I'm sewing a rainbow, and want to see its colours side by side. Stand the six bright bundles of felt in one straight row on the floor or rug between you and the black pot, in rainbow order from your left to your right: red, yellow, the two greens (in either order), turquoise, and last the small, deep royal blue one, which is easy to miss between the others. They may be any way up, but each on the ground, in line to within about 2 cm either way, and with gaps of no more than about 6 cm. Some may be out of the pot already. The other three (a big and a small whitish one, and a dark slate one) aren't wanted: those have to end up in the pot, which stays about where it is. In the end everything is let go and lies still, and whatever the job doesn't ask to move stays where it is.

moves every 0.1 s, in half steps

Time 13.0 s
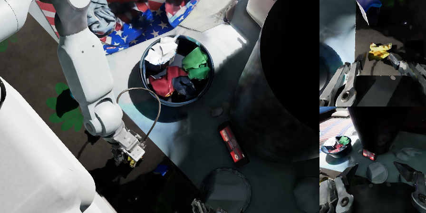C574 R546784264543560567585498447102e467688154 L478830299521596481436499423061e442695376

L500532500e486528492
L499520499500500500460e486522495
L497508500500498500460
L501502501500498500460
L501500501500498500469
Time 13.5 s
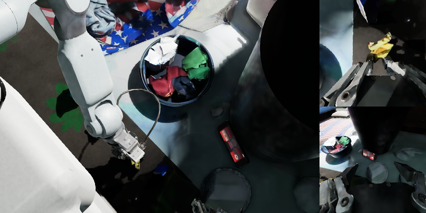C574 R546784264543560567585498447102e467688154 L478833299521596482435499424022e440698375

L501500501500500500479
L499502501500500500480
L500502500500500500480
hold
L500466500
L500434500
L503414497
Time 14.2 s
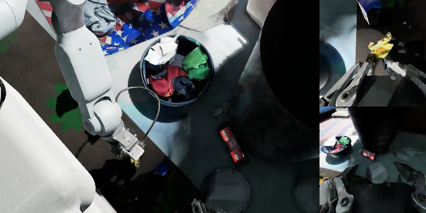C574 R546784264543560567585498447102e467688154 L477825299521596482436500423021e440693378

L503412494
L503412494
L503412494e515436519
L501446496e516454509
L503480497
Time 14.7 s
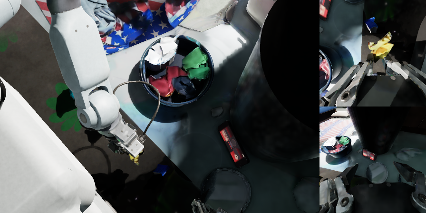C574 R546784264543560567585498447102e467688154 L478808299521596482436499423021e440682383

L496498499
hold
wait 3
L485490522
L470480543
L459484558
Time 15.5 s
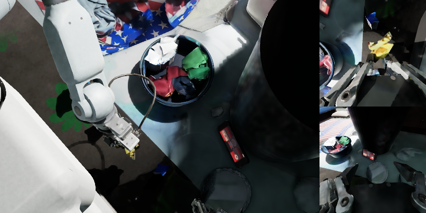C574 R546784264543560567585498447102e467688154 L474806305521596482436500423021e436677386

L457490558e480446525
L455496559e484446520
L457498564
L454502564
L454500561
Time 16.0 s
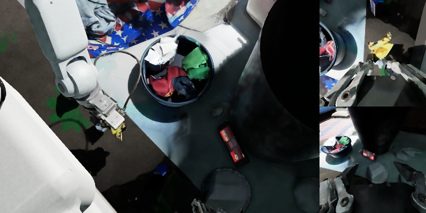C574 R546784264543560567585498447102e467688154 L464805319521596481435499424021e428667392

L457500561
L457500561
L457500561
L457502561
L458510559
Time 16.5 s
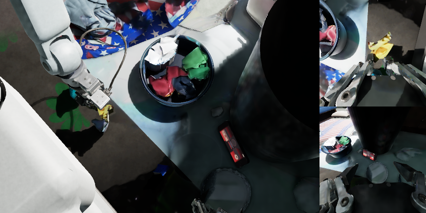C574 R546784264543560567585498447102e467688154 L453805334521596481435499424021e418660397

L458520562
L465538555
L472552548
L480566530
L485572519
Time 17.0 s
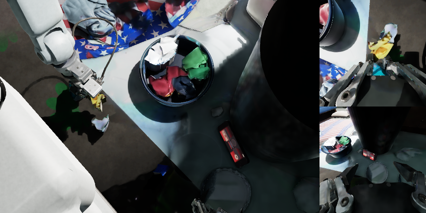C574 R546784264543560567585498447102e467688154 L446816344521596481436499423021e414664397

L492576506
L497576503
L500560503
L500544503
L501522501500500500540
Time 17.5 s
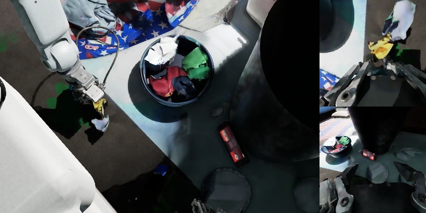C574 R546784264543560567585498447102e467688154 L445830345521596482436499423024e417675394

L500508500500500500540
L503502500500500500534
L503502500500500500515
hold
hold
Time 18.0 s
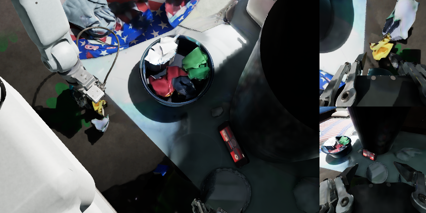C574 R546784264543560567585498447102e467688154 L446831345521596482436499423060e417674394

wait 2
L500454500
L500410500
L501386499499500499531
L501384496499500499531
L500428494500500500521
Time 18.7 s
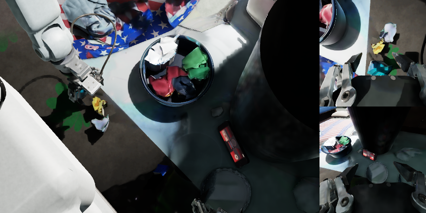C574 R546784264543560567585498447102e467688154 L446810345521596482436499423088e412659398

L501474496500500500506
L496498499
hold
hold
L486506512501510499500e507494498
L452520534501530499500e530486495
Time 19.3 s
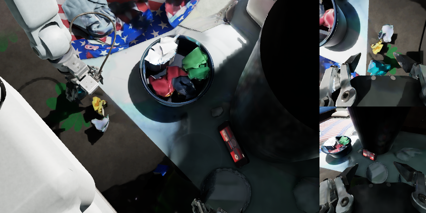C574 R546784264543560567585498447102e467688154 L444809345521596480431500428091e412656398

L417528556500546500500e548478490
L417522562502540504500e539480490
L455510540504518504500e518490495
L491502513
hold
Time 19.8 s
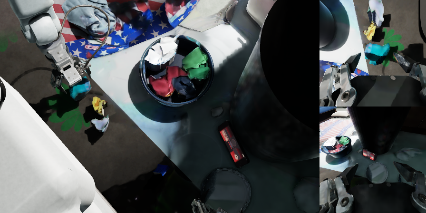C574 R546784264543560567585498447102e467688154 L432813353515596477418499443091e419654396

hold
hold
L500522500
L501544499
L500546497
L501538499
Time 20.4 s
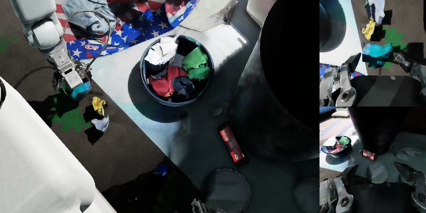C574 R546784264543560567585498447102e467688154 L432819353515596477417499444091e420660396

L501534501
L503532503
L503520500500500500460
L503508500500500500460
L503502500499500499460
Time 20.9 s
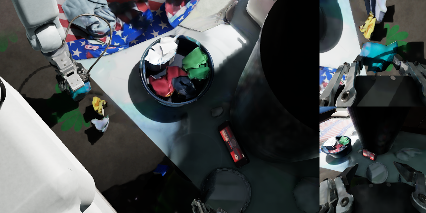C574 R546784264543560567585498447102e467688154 L432824353515596477417499444064e421664395

L501502501500498500460
L500502503500498500460
L500500503500500500460
L500466503
L501434501
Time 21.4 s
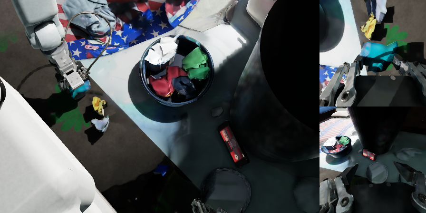C574 R546784264543560567585498447102e467688154 L432820354515596477417500444063e420661396

L500416497
L498414493
L497414494
L500414494e453418500
L498448496e462452503
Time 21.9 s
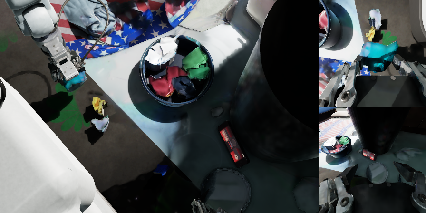C574 R546784264543560567585498447102e467688154 L432801354515596477417500444063e414642397

L503480494
L497496494
L496498496
L497498497
L497498497
hold
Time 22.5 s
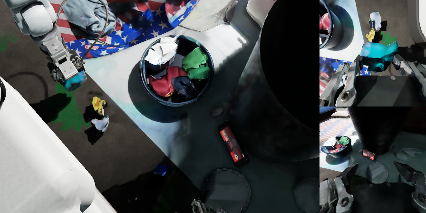C574 R546784264543560567585498447102e467688154 L432799353515596477417500444063e412641397

hold
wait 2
L522500479500498500490
L543500460
L555498444499496499490
L552498445
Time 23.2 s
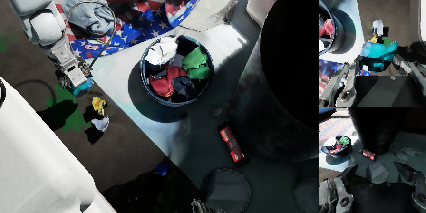C574 R546784264543560567585498447102e467688154 L439799347515596478419499442063e417643396

L552500445499498499490
L553500446499496499490
L553500446
L553500443499498499490
L555500444499496499490
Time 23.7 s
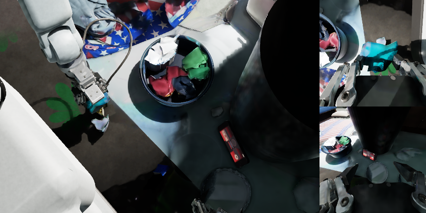C574 R546784264543560567585498447102e467688154 L452799334516596478421499439063e426649394

L552500445
L553498446499498499490
L555500450500496500490
L555500450500496500490
L556500449500496497490
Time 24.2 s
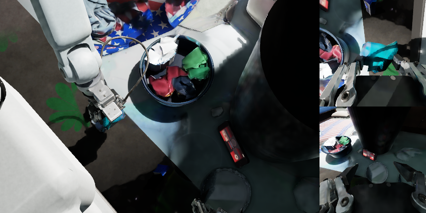C574 R546784264543560567585498447102e467688154 L465799321517596478423499436063e435655390

L556502449
L555504447499496499490
L556506449500494500490
L555510450
L555514450500496497490
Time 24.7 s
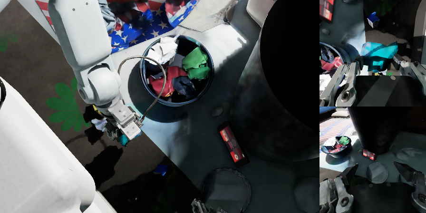C574 R546784264543560567585498447102e467688154 L478800309518596479426499433063e445663384

L552520453500492497490e527548474
L547528453
L548534455
L543546463
L536556471e515564470
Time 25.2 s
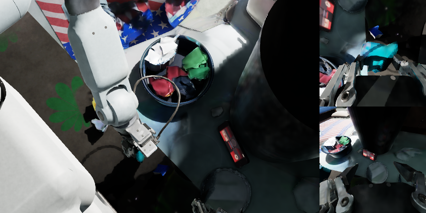C574 R546784264543560567585498447102e467688154 L488809299519596480427500431063e452674377

L521564481e501568476
L514568488
L505556494
L503544500
L501524501500498500529e489528498
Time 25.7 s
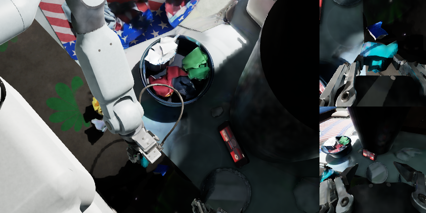C574 R546784264543560567585498447102e467688154 L491822297519596480428500431064e452685372

L501508499500498500529e487518502
L501500496499498501525
L503500497500500500508
hold
hold
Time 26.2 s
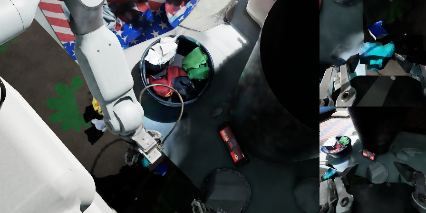C574 R546784264543560567585498447102e467688154 L491822297519596480428499431091e451686373

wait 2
L501458499
L501416499
L506416497499500499460
L501440496499500499460
L496472499500500500468
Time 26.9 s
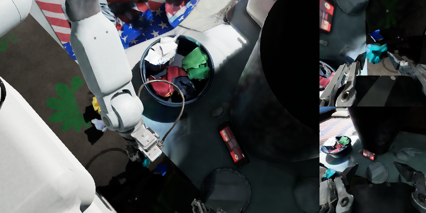C574 R546784264543560567585498447102e467688154 L491808297519596480428500430057e450679377

L499490499500500500487
hold
hold
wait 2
L505498521497484503500
L508500541497470506500
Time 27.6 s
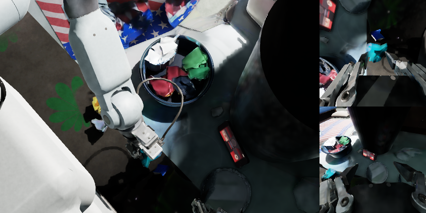C574 R546784264543560567585498447102e467688154 L491808299519596481434498425049e449678378

L514502552500464506500
L513502548500462506500e482496513
L513500548499462504500e486492512
L516500553500464506500
L514502555500464506500
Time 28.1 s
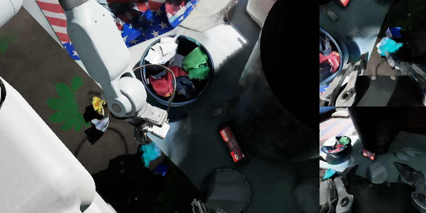C574 R546784264543560567585498447102e467688154 L494808312518597487462494407049e443678382

L517502552499464504500
L511502549497462506500
L514502552500462506500e490492507
L516502550500464506500e497490506
L517500555502464504500
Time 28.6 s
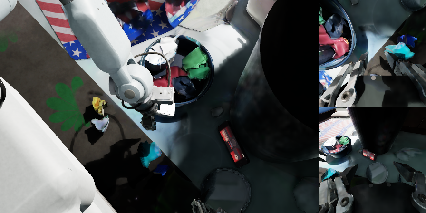C574 R546784264543560567585498447102e467688154 L496808324516598491495492400049e438678385

L516500556502462504500
L514502552499464504500
L514502549497464506500
L514502555500462506500
L516502553500462506500
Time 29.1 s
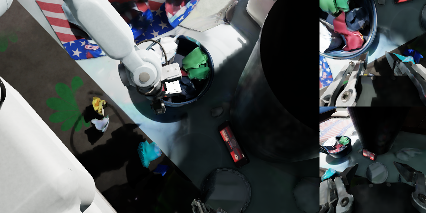C574 R546784264543560567585498447102e467688154 L499808336513599495529492405049e434679387

L513504553500462506500
L514502555500462506500
L513502553500462506500
L514502555500462506500
L513504553500462506500
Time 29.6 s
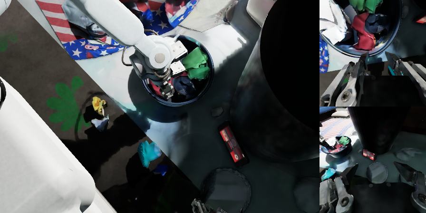C574 R546784264543560567585498447102e467688154 L502808349508600498559494420049e432681387

L514504555500462506500
L512502555500462506500
L512502552502466504500
L510502545500472503500e481530496
L508504535500476503500e477538495
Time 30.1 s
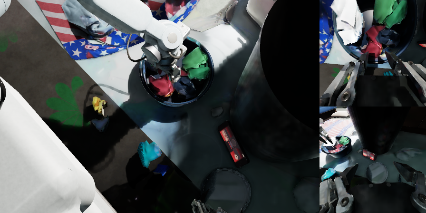C574 R546784264543560567585498447102e467688154 L505808361503600500580497440049e430685387

L503504520499484501500
L505502513499488501500
L503502517500488503500
L503502520501488501500e484534491
L505502515499488501500e480540489
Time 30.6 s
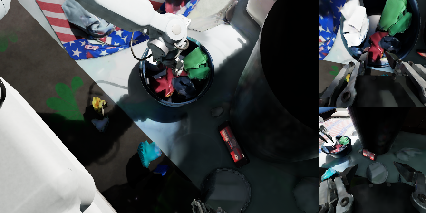C574 R546784264543560567585498447102e467688154 L506808365502600500586499449049e428690386

L502504510496486502500
L503502517500486503500
L502502513501490501500
L502502504e488522492
Le487522493
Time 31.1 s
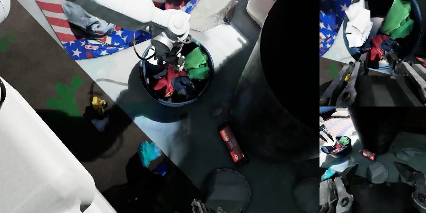C574 R546784264543560567585498447102e467688154 L506808367501600500589499455049e426694384

L499504499
hold
L499502504
hold
hold
L497524503
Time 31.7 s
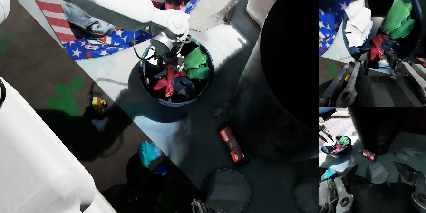C574 R546784264543560567585498447102e467688154 L506809367501600500590499456049e426696384

L494548503501502499500
L491562497
L491562495
L496556499e506538473
L496550499e506536473
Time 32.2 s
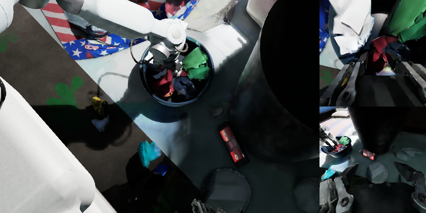C574 R546784264543560567585498447102e467688154 L505823368501600501589499455049e427702379

L497540494
L500532497
L499530499
L497532497
L496522499500500503460
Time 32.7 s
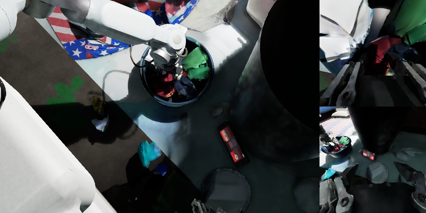C574 R546784264543560567585498447102e467688154 L506830368502600500589499455048e429705376

L493510499500500503460
L496504499500500500460
L496504499500500500460
L496504499501500501460
L496464499
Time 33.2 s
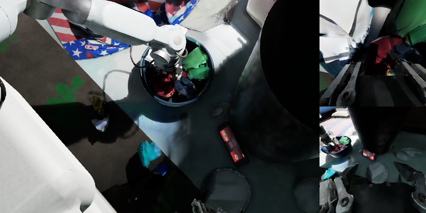C574 R546784264543560567585498447102e467688154 L505830367501600500589500455047e429705376

L496424499
L507396498
L514392494
L514394491
L511394494e475470526
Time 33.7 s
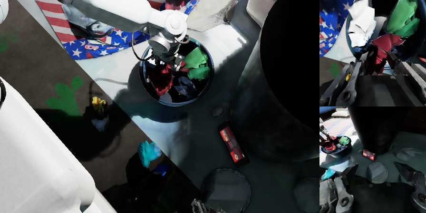C574 R546784264543560567585498447102e467688154 L504807368499600501589501455047e423697384

L513434495e485486513
L511474494
L503496494
L501496496
L503496497
L501498499
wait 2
L473498497
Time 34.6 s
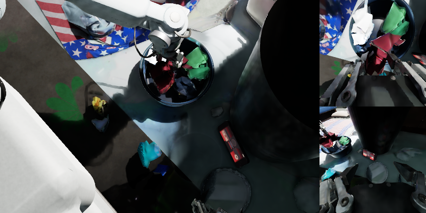C574 R546784264543560567585498447102e467688154 L505801367501600501589500455047e420695386

L443498496
L426502494
L427504487
L429502485
L429502488
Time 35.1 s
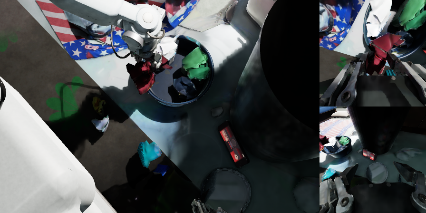C574 R546784264543560567585498447102e467688154 L487801367501600501590500456047e406693390

L428502490
L428502490
L428502490
L429502488
L426502488
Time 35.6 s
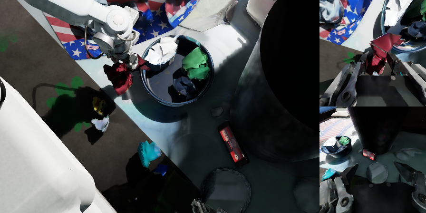C574 R546784264543560567585498447102e467688154 L469801366501600501590500455046e390690392

L426502488
L426504488
L429506488
L428512490
L428516490
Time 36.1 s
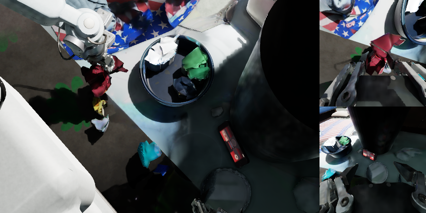C574 R546784264543560567585498447102e467688154 L452802365501600501589499455046e376685391

L429524488
L432530488e466482495
L437542491e476488497
L442548495
L453558497
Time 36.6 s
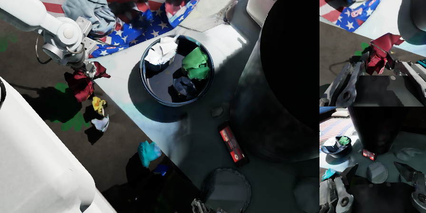C574 R546784264543560567585498447102e467688154 L437811363502600501589499455046e369683390

L459566497
L474572498
L484574499
L490560502
L492546503
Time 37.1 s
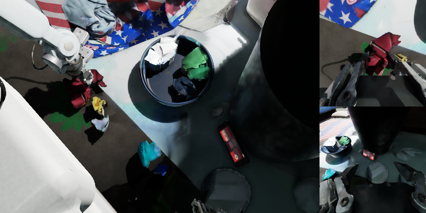C574 R546784264543560567585498447102e467688154 L433826362501600500589499455046e371689388

L494526500499500501524
L493512499499500501524
L493504499499500501521
L496502499500502500507
hold
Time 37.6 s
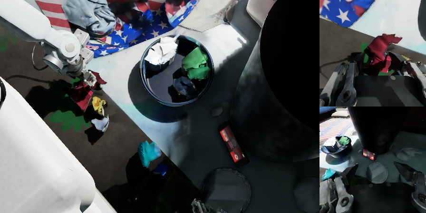C574 R546784264543560567585498447102e467688154 L433829362501600500589499455069e372690388

hold
hold
hold
L500460500
L500420500
L508398500
